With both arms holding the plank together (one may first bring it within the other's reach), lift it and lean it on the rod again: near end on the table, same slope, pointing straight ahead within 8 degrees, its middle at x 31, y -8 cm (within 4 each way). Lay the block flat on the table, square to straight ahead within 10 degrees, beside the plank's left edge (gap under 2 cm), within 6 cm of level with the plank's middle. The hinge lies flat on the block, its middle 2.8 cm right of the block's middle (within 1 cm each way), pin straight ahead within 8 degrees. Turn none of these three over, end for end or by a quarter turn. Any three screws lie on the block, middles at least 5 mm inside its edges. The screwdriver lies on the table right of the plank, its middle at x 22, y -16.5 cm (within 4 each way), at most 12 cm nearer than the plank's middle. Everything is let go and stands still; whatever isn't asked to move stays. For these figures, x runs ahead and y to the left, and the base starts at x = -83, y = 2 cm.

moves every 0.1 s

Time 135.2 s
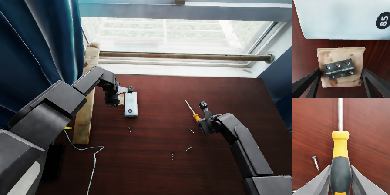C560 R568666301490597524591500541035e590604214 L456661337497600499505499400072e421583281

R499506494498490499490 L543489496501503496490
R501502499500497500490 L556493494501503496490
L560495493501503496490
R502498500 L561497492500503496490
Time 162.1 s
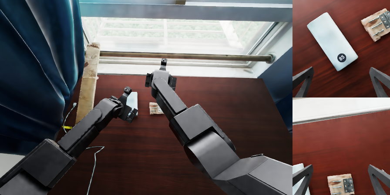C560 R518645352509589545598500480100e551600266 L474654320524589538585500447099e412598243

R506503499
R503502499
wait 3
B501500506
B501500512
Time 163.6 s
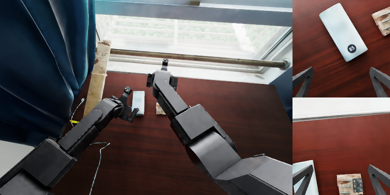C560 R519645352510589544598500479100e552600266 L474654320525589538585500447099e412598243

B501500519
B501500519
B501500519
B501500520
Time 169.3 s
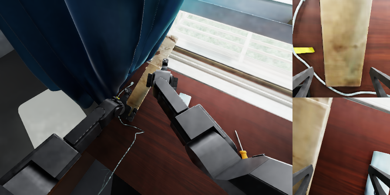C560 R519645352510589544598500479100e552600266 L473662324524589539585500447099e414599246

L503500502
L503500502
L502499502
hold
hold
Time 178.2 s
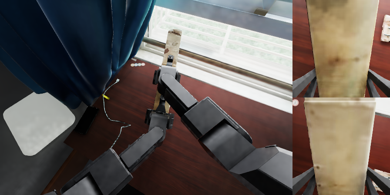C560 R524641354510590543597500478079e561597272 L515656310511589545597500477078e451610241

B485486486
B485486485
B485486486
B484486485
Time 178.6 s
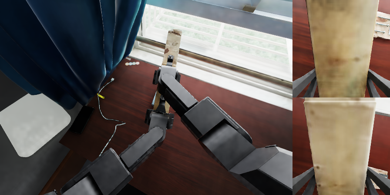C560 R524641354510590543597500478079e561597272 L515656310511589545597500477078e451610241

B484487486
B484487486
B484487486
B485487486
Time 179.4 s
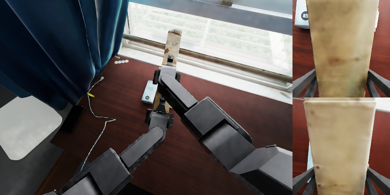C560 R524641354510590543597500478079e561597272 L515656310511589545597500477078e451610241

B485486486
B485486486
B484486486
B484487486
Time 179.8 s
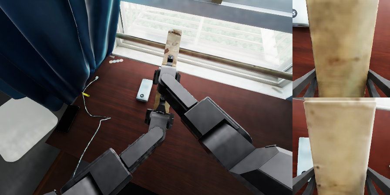C560 R524641354510590543597500478079e561597272 L515656310511589545597500477078e451610241

B484487486
B485487486
B485487486
B485486486
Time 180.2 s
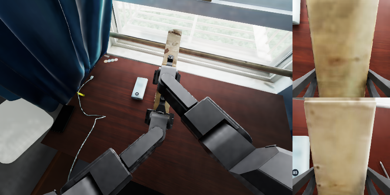C560 R524641354510590543597500478079e561597272 L515656310511589545597500477078e451610241

B485486486
B485486486
B484486485
B484487485
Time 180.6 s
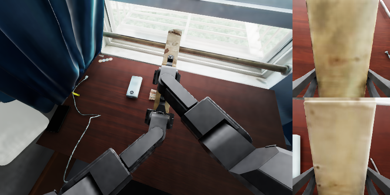C560 R524641354510590543597500478079e561597272 L515656310511589545597500477078e450610241

B488490490
B492493494
B496497498
hold
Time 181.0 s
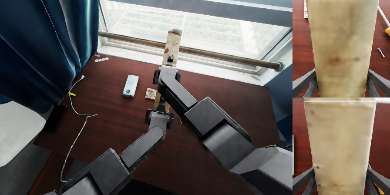C560 R524641354510590543597500478079e561597272 L515656310511589545597500477078e451610241

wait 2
R500502499 L500502499
R501504498 L501504498
R503509496499501500490 L502509496499501501490
R506515493 L503513494498502501490
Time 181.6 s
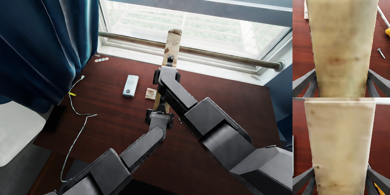C560 R525642354510589545597500478079e561597271 L515657310510588546597500477078e451610241

R508521489498502501490 L503519491497502501490
R510526487496503501490 L504523489497503501490
R510525487496503501490 L504522488497503501490
R509521489497503501490 L503520489497502501490e499499504
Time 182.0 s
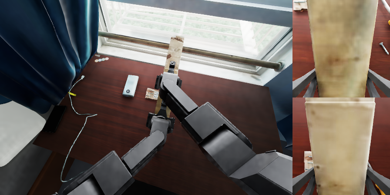C560 R527649351512590543597500475079e562599268 L517663307511589544597500475078e452610240

R506515492498502501490e506501498 L502516492497502501490e498499507
R504510494498502502490e505499500 L500512495498503502490
R502503498 L499505501
L498503502
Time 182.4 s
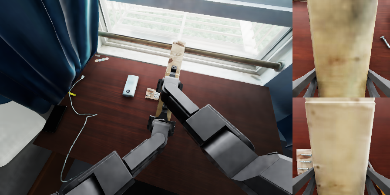C560 R529653349511590541596500473079e563599267 L517666304511590542596501473078e452610240

L498503502
L498503502
L498503502
L498503502
L498502502
L497502501
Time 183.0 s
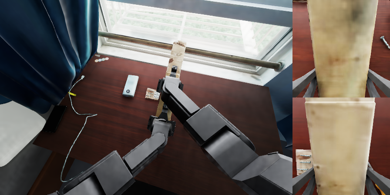C560 R530653349512590541596500473079e563599267 L518666305512590542596501473078e452610241

L497502501
L497502501
L497501501
L498500501
hold
L498500501
R499502499 L498503501
R500504499 L499505501
R500506500 L499506500
R500506500 L498506500
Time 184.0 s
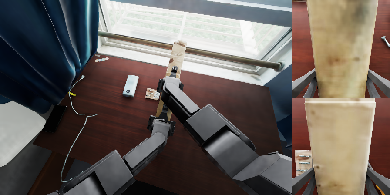C560 R530654349512590541596500472079e563599267 L518668305512590543596501472078e452610241

R499505500 L498506499
R499506499 L499506499
R499504500500499499523 L499505498499499500523
R499504499499499499523 L499504498499499500523e498499503
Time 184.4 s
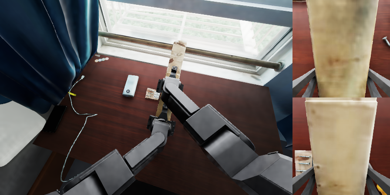C560 R530655349511590541596500473090e563599267 L518668306512590543596500473089e452610242

R499503499499500499519 L499504497499499500518e498499503
L498503496
L497505493
L497506492
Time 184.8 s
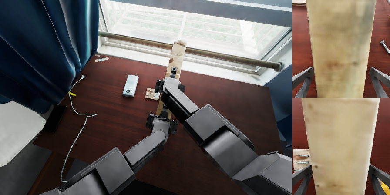C560 R530656349511591540596500473100e563599267 L519667307513589544596499473099e452610243

L497505494
R500497499 L497501493
R500494498 L497498491
R499485496 L498488490
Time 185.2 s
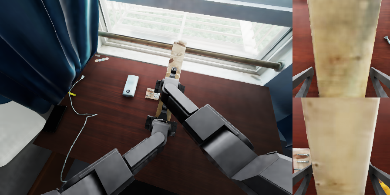C560 R529655348512591539596499472100e563599267 L517668305511590542596500473099e451610242

R499477493 L499478491
R496471489503499500500e516499498 L501469489
R501468488503499500500e519498499 L500466487
R501473492503498500500 L502471489
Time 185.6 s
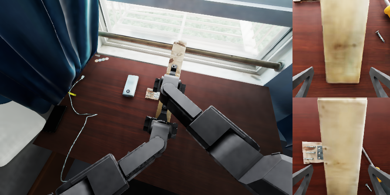C560 R527645343511591539596500472100e566599267 L516659300511590541596501473099e448610240

R500479496503499500500 L502478493
R499490496 L502488497
R503495499 L501494498
R506498500 L500498498
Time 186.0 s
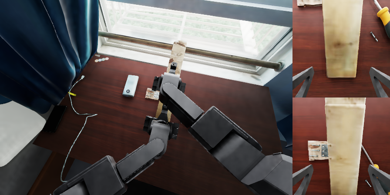C560 R526641342510591540596501473100e567599267 L516655299512590542596500473099e447610239

R506499500 L500498498
R505499500 L501498499
R505499500 L501497499
R504500500 L501498499
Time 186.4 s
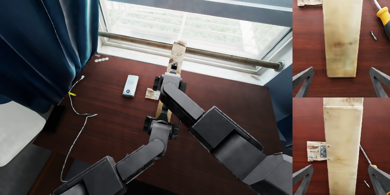C560 R527641342511591540596500473100e568599267 L516655299512590543596500473099e446610239

R502500499
hold
hold
hold
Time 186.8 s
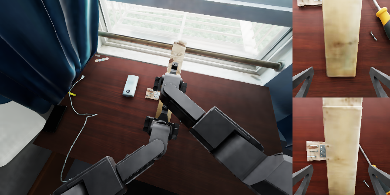C560 R527641342511591541596500473100e568599267 L516654299512590543596500473099e446610239

hold
hold
hold
hold
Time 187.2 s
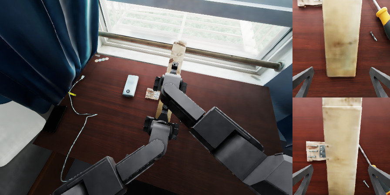C560 R527641342511591541596500473100e568599267 L516654299512590543596500473099e446610239

hold
hold
hold
hold
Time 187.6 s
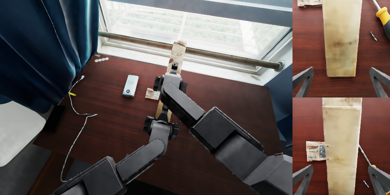C560 R527641342511591541596500473100e568599267 L516654299512590543596500473099e446610239

hold
hold
hold
hold
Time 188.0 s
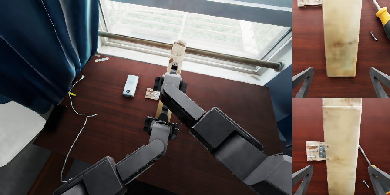C560 R527641342511591541596500473100e568599267 L516654299512590543596500473099e446610239

done
